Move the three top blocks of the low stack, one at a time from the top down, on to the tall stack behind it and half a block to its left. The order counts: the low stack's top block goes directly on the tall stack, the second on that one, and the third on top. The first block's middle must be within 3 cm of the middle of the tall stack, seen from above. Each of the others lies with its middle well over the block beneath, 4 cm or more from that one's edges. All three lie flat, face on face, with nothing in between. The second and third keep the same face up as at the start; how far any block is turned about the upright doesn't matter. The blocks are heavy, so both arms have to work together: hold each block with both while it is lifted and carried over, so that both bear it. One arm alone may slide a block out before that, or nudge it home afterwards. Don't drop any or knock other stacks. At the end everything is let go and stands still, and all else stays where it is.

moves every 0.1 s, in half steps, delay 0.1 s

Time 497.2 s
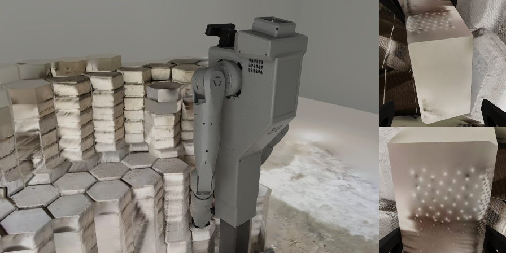C520 R536800710431570516434429526075e633671707 L519800682508544589541580457089e524682580

R493496499
R496498499
R494498500
R494498498
R493498499 L501508514498498499500
R493498499 L501514530498498496500
R494498498 L503518547497498495500
R496498499 L501516558498498493500
R494498500 L499514557
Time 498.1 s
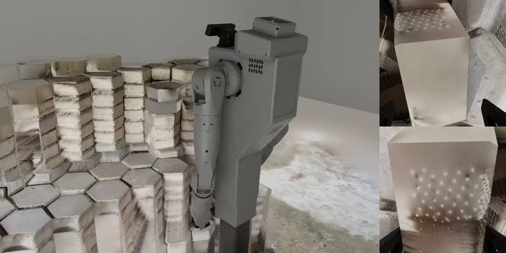C520 R536800710431570516434429526075e633671707 L519803685509546588543578455089e524682587

R494498498 L500514550
R494498498 L501512540498498499500
R496498499 L502508525
R494498500 L502506520
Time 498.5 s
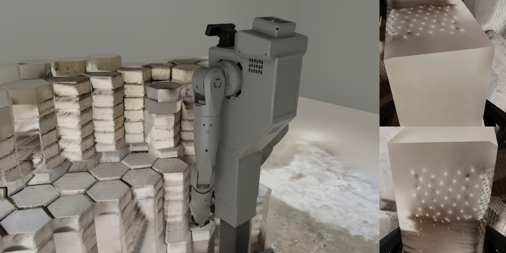C520 R536800710431570516434429526075e633671707 L519806694508547588545577455089e524683599

R494498498 L501508517
R496498499 L499508517
R496498499 L501504524
R494498498 L505500519
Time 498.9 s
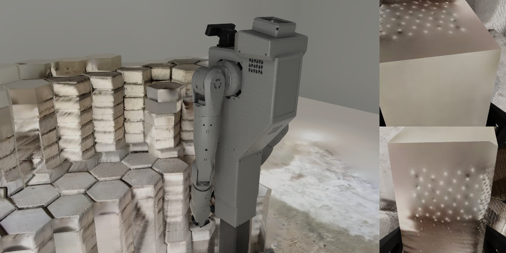C520 R536800710431570516434429525075e633671707 L519808696508547588546577455089e524683605

R493498499 L504502517
R496498499 L501504517500500497500
R494498498 L502506510
R496498499 L501498514
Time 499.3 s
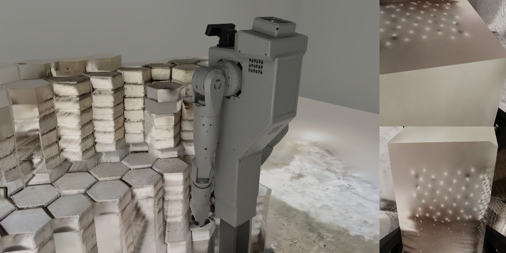C520 R536800710431570516434429525075e633671707 L519809697508547588546576455089e524682611

R496498499 L501498508
R494498498
R494498498
R494498500 L503498503
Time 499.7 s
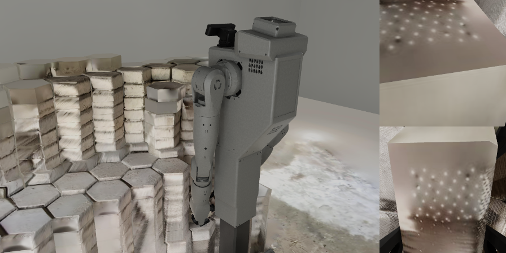C520 R536800710431570516434429525075e633671707 L519809699508547588547576455089e524682614

R494498500 L503498503
R496498499
R496498499
R493498499
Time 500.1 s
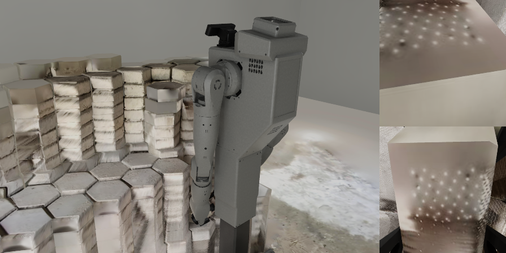C520 R536800710431570516434429525075e633671707 L519809699508547588547576455089e524682614

R496498499
R496498499
R496498499
R494498498
R494498498 L499500502500500500460
R494498500 L500500500500500500460
R496498499 L499500502502500501460
R494498498 L498500499502500501460
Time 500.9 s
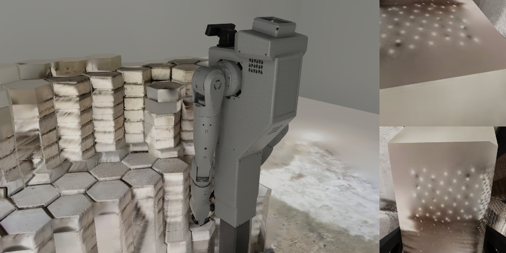C520 R536800710431570516434429525075e633671707 L519809699508547588547576454085e524682614

R496498499 L500500500500500500460
R496498499 L502496501500500500490
R496498499 L498490506504498501490
R496500499 L495488506507498501490
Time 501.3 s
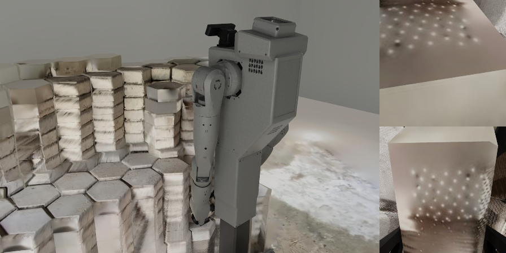C520 R536800710430570516435429526075e633671707 L519809699508547588547576455085e524682613

R496500499 L493486505507498501490
R496500499 L493484505507498501490
L495480509510498501490
L497482510510498501490
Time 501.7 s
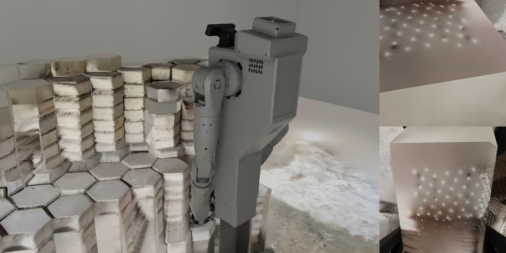C520 R535799710430569516435428526075e633671707 L518809699507547588546577455084e524682611

R500504503 L497484510508498499490
R500504503 L498484509508498499490
R502504504 L498484509508498499490
R502504504 L497482513508498499490
R502504504 L498484514508498499490
R502504504 L498484514508500499490
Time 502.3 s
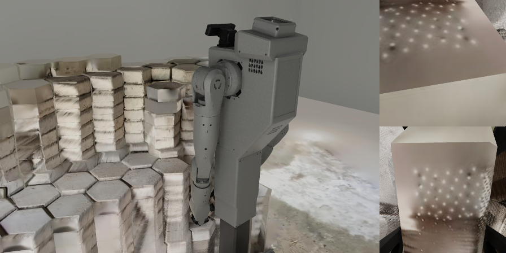C520 R535799709429569516436428526075e633671707 L517808699506547588546577456084e524682611

R503506505 L499486510507500498490
R503506505 L504488508507500498490
R503506505 L504488508507500498490
R503506505 L504488508507500498490
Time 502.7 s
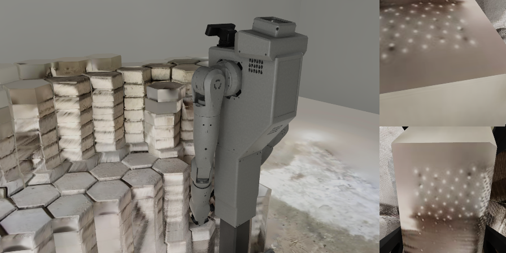C520 R535799709429569516436428526075e633671707 L517808698505546588546577457083e524682611

R503506505 L505488507
R503506505 L504488508
R503506505 L504488508
R503506505 L504488508
R503506505 L505488507
R503506505 L504488508
R503506505 L502488510
R508510506500500497490 L502486510507500498490
R510514506498498496490 L505484509507500498490
R513516506497496495490 L504482508507498498490
R516518506497496495490 L500480513508498499490
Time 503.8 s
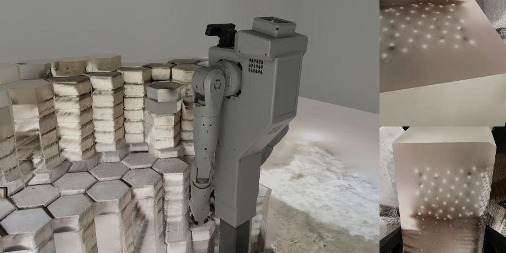C520 R535799709428568514436428527075e633671707 L517808698506546588546577456083e524682610

R518522507498496493490 L500478516511496499490
R522524508496496492490 L500478516511496499490
R520522507498496490490 L501478514510496498490
R520522507501498490490 L501480514510498498490
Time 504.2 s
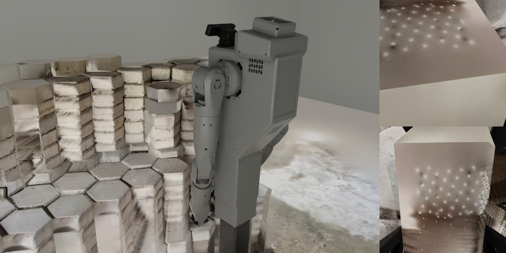C520 R535799709426567511438427527075e633671707 L517808698505546589545578457082e524682609

R518522507502500488490 L499478517510498498490
R519522505502500488490 L501480517510498498490
R519522505502500488490 L503482515508498496490
R519522505502500488490 L503482515508498496490
R520522507502500488490 L504482514508498496490
R520522507502500488490 L503482515508498496490
R520522507502500488490 L501480517510498498490
R520522507502500488490 L501480517510498498490
R520522507502500488490 L503480515508498496490
R520522507502500488490 L503482515508498496490
R520522507502500488490 L500480518510498498490
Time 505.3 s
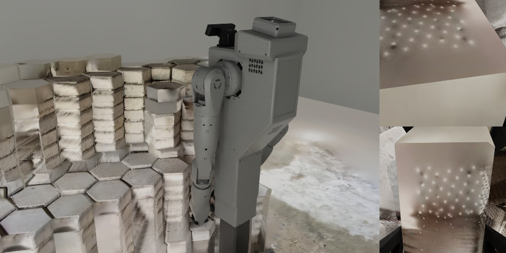C520 R535799709426567510438427527074e633671707 L517808698505546589545578457081e524682608

R519522505502500488490 L501482517510498498490
R519522505502500488490 L505482512508498496490
R520522507502500488490 L505482512508500496490
R520522507502500488490 L504482514508500496490
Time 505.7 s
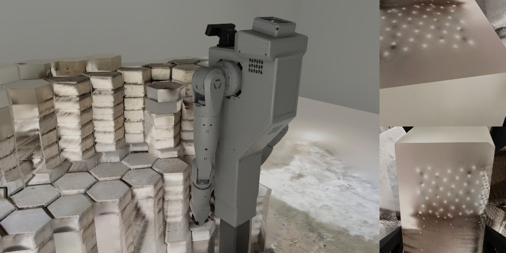C520 R534799709426567510438427527074e633671707 L517808698504546589546578457081e524682608

R520522507502500488490 L503482515508498496490
R520522507502500488490 L504482514508498496490
R520522507502500488490 L504482514508498496490
R520522507502500488490 L501482517508498496490
R520522507502500488490 L500482518510498498490
R525518505502500488517 L501482517510498498490
R530512504502500488517 L507482514508500496490
